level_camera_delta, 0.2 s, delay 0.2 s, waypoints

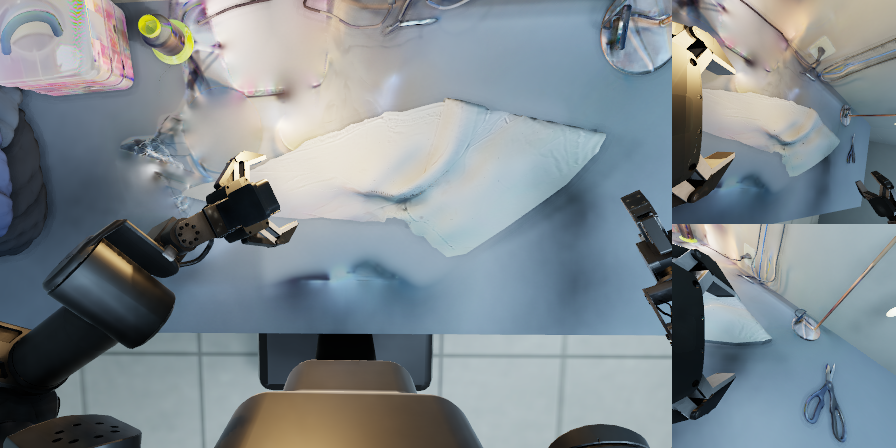R 450 704 -62, -7 74 67, 62 55 -55, 107. L -100 712 -35, 56 78 27, 42 1 -91, 106. Camera 850, -2 99 -13, 100 2 0

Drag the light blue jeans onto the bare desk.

done
